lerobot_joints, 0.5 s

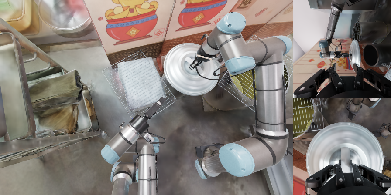R joints 99 -68 46 -67 -90 -27, 587 -46 649, 0 0 -100, -60 80 0, 31. L joints 83 -114 131 -197 -133 -90, 392 178 740, 64 -77 -1, -1 0 -100, 68. Camera 293 288 1302, 21 -8 -97, -11 -99 6
{"right_j1.pos": 99.4, "right_j2.pos": -68.4, "right_j3.pos": 45.9, "right_j4.pos": -67.3, "right_j5.pos": -90.1, "right_j6.pos": -27.3, "right_grip.pos": 36, "left_j1.pos": 82.8, "left_j2.pos": -113.6, "left_j3.pos": 130.9, "left_j4.pos": -197.2, "left_j5.pos": -133.0, "left_j6.pos": -89.9, "left_grip.pos": 77}

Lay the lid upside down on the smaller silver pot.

{"right_j1.pos": 105.5, "right_j2.pos": -73.9, "right_j3.pos": 33.3, "right_j4.pos": -49.4, "right_j5.pos": -90.2, "right_j6.pos": -24.2, "right_grip.pos": 0, "left_j1.pos": 82.8, "left_j2.pos": -113.6, "left_j3.pos": 130.9, "left_j4.pos": -197.2, "left_j5.pos": -133.0, "left_j6.pos": -89.9, "left_grip.pos": 77}
